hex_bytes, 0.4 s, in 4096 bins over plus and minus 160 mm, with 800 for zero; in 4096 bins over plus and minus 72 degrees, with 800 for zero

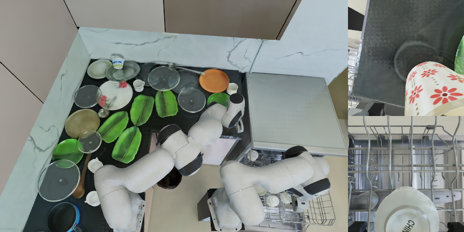R 779 1518 198, 1 100 -1, -11 -1 -99, 76. L 376 1173 604, 23 97 5, -15 -2 99, 33. Camera 1250, -1 88 48, 100 1 0

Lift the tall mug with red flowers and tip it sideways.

7B279F27D80D7CC80F0008008057F9802808802FFF
